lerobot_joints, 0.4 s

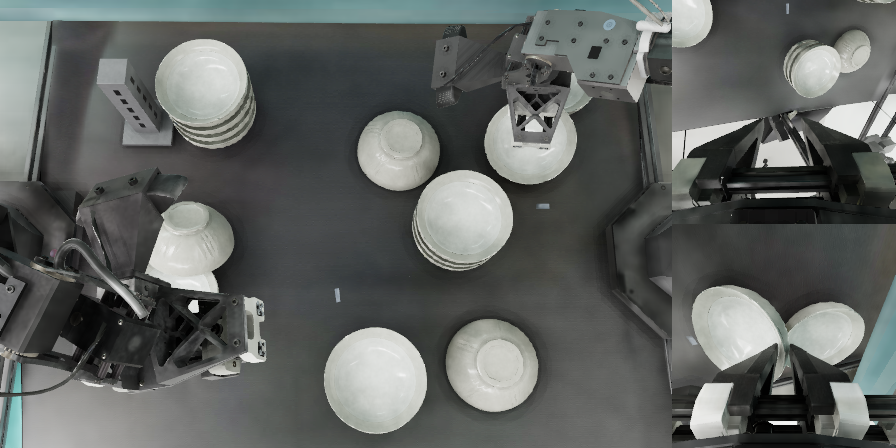R joints -31 3 34 -17 62 -15, 202 -250 84, 17 -24 -96, 97 -11 20, 10. L joints -23 -8 8 5 70 -121, -136 103 264, -6 -35 -94, 13 -93 34, 37. Camera -162 -4 799, 26 1 -96, 1 -100 -1
{"right_j1.pos": -31.4, "right_j2.pos": 2.7, "right_j3.pos": 33.6, "right_j4.pos": -17.1, "right_j5.pos": 62.0, "right_j6.pos": -15.1, "right_grip.pos": 15, "left_j1.pos": -22.5, "left_j2.pos": -7.7, "left_j3.pos": 8.1, "left_j4.pos": 4.9, "left_j5.pos": 69.9, "left_j6.pos": -120.6, "left_grip.pos": 58}

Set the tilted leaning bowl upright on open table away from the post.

{"right_j1.pos": -30.0, "right_j2.pos": -11.5, "right_j3.pos": 28.0, "right_j4.pos": -12.7, "right_j5.pos": 69.3, "right_j6.pos": -16.4, "right_grip.pos": 0, "left_j1.pos": -22.5, "left_j2.pos": -7.7, "left_j3.pos": 8.1, "left_j4.pos": 4.9, "left_j5.pos": 69.9, "left_j6.pos": -120.6, "left_grip.pos": 60}
